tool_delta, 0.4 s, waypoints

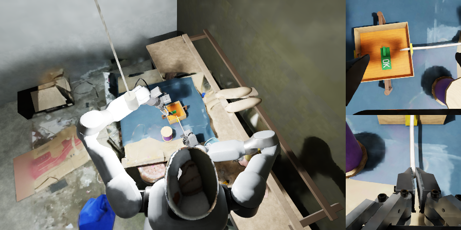R 66 1268 570, -23 66 72, 92 -8 38, 6. L -33 1130 693, 55 82 16, 28 0 -96, 98. Camera 1342, -1 87 50, 100 2 0

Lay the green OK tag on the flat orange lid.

R546501552501501499494 L500500500500500500501
